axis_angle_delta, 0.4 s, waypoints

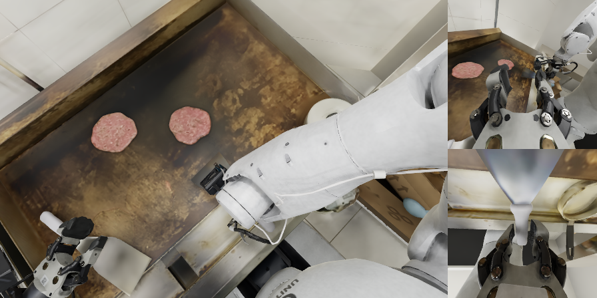R 242 -78 74, -13 -1 -99, 9 -100 0, 31. L 424 189 242, 24 -97 -1, -90 -23 38, 49. Camera 277 -14 752, 19 -17 -97, -67 -74 0

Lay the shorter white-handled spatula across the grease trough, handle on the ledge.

right position: -1.5 1.5 -1.8; rotation: 0.04 0.01 -1.00 5.2; gripper: 0.0
left position: 0.0 0.0 0.0; gripper: 5.0
